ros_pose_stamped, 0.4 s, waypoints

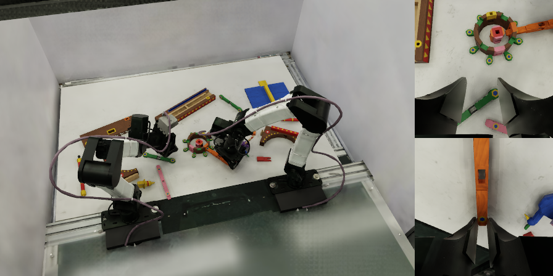R 129 -103 23, 18 13 -97, 61 -79 1, 14. L 244 116 71, 39 -77 -51, -89 -45 0, 50. Camera -595 162 1148, 61 -14 -78, -22 -98 0
right_pose: {position: {x: 0.1295, y: -0.1028, z: 0.0232}, orientation: {x: -0.940, y: -0.323, z: -0.107, w: 0.033}}
right_gripper: {position: 0.0137}
left_pose: {position: {x: 0.2440, y: 0.1161, z: 0.0709}, orientation: {x: 0.738, y: -0.456, z: 0.423, w: 0.260}}
left_gripper: {position: 0.0504}

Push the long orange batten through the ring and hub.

right_pose: {position: {x: 0.1310, y: -0.1013, z: 0.0221}, orientation: {x: -0.939, y: -0.324, z: -0.110, w: 0.036}}
right_gripper: {position: 0.0000}
left_pose: {position: {x: 0.2441, y: 0.1162, z: 0.0708}, orientation: {x: 0.739, y: -0.456, z: 0.423, w: 0.260}}
left_gripper: {position: 0.0498}
